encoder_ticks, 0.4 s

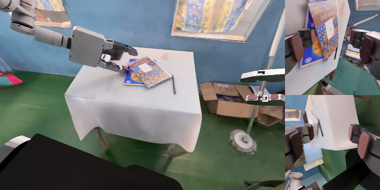R joints 37 87 -110 -70 73 -79 148, 548 -260 99, 22 79 -57, -15 -55 -82, 101. L joints -55 84 -69 100 -82 69 38, 602 268 71, 46 -76 -46, 25 -39 89, 101. Torso joints 0. Base. Head 19 50. Camera 59 19 503, 61 21 -76, 32 -95 0
2466,3036,793,1255,2875,1145,3737,101,1418,2999,1262,3189,1121,2833,2477,101,0,0,0,2048,2259,2614

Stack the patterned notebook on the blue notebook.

2466,3036,793,1255,2875,1145,3737,101,1417,2986,1298,3189,1133,2866,2489,101,0,0,0,2048,2258,2614
